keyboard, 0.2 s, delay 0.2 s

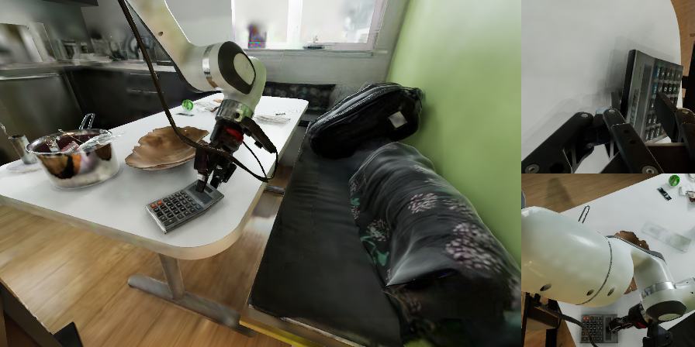R -121 286 411, -30 72 -62, -42 -69 -59, 39. Camera 314, 1 50 86, 100 -3 0

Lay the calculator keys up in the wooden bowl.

> d1 f1 w1 x1
